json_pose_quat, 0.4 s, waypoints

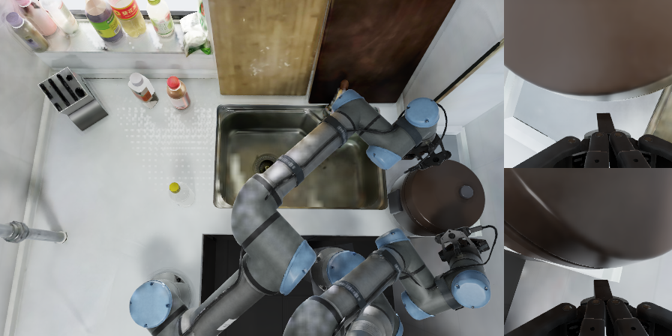R 36 -635 158, 34 -49 -81, 14 -82 55, 0. L 312 -579 155, -15 -35 -92, -23 92 -31, 0. Camera 66 -12 1256, 25 -4 -97, -15 -99 0
{"right": {"position": [0.036, -0.635, 0.158], "rotation": [0.275, 0.943, 0.118, 0.144], "gripper": 0.000}, "left": {"position": [0.312, -0.579, 0.155], "rotation": [0.093, 0.100, -0.976, 0.170], "gripper": 0.000}}

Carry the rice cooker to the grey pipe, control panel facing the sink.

{"right": {"position": [0.037, -0.634, 0.146], "rotation": [0.271, 0.944, 0.115, 0.147]}, "left": {"position": [0.310, -0.580, 0.149], "rotation": [0.094, 0.100, -0.976, 0.170]}}
